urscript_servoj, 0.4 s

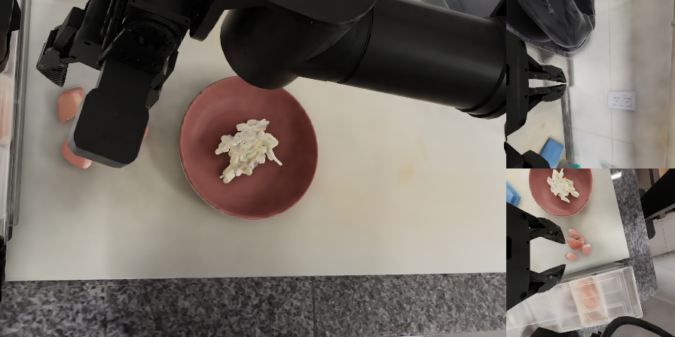R joints -64 -7 85 -91 27 9 82, 351 136 86, -2 13 -99, 30 95 12, 55. L joints 19 9 5 -138 8 40 -6, 487 231 188, 95 -13 -28, -14 -99 -2, 4. Camera 147 193 716, 17 -35 -92, -6 -94 34
servoj([-1.1108, -0.1305, 1.4851, -1.5842, 0.4794, 0.1583, 1.4375]) # right
rq_move(106) # right
servoj([0.3399, 0.1567, 0.0886, -2.4021, 0.1388, 0.6895, -0.0999]) # left
rq_move(244) # left

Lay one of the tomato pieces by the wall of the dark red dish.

servoj([-0.9697, -0.1324, 1.4145, -1.7109, 0.5242, 0.7023, 1.5065]) # right
rq_move(97) # right
rq_move(245) # left
